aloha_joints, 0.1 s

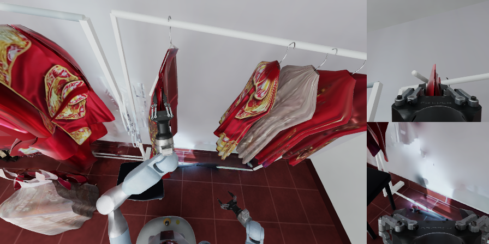R joints -126 51 110 123 50 -35 -52, 303 -437 739, 75 33 -57, 41 -91 1, 104. L joints -67 -81 38 -62 -67 17 -54, 607 39 1543, 71 11 70, 16 -99 -1, 26. Camera 208 13 1922, 55 -13 -83, -7 -99 11
[-1.172, -1.406, 0.664, -1.080, -1.169, 0.301, -0.949, 0.25, -2.203, 0.890, 1.913, 2.153, 0.875, -0.615, -0.908, 1.00]

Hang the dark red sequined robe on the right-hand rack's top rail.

[-1.169, -1.401, 0.707, -1.097, -1.181, 0.288, -0.970, 0.00, -2.203, 0.890, 1.913, 2.153, 0.875, -0.615, -0.908, 1.00]
